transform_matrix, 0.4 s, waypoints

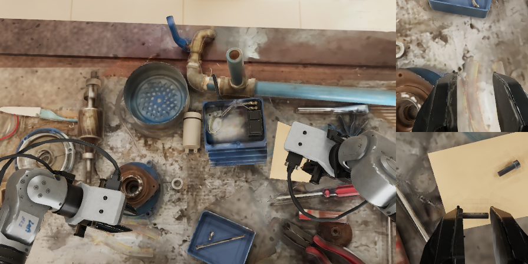R 300 -114 49, 14 37 -92, 94 -35 0, 18. L 182 185 92, -15 -66 -74, -98 17 5, 23. Camera 109 7 862, 28 9 -96, 5 -100 -8
right matrix: 0.320 0.937 0.139 0.300 0.860 -0.349 0.372 -0.114 0.397 0.000 -0.918 0.049; gripper: 0.018
left matrix: -0.090 -0.984 -0.153 0.182 -0.732 0.170 -0.660 0.185 0.676 0.052 -0.735 0.092; gripper: 0.023

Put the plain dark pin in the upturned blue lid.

right matrix: -0.059 0.995 -0.083 0.237 0.879 0.091 0.468 -0.048 0.473 -0.045 -0.880 0.062; gripper: 0.000
left matrix: -0.092 -0.984 -0.153 0.182 -0.731 0.171 -0.660 0.185 0.676 0.051 -0.735 0.092; gripper: 0.022
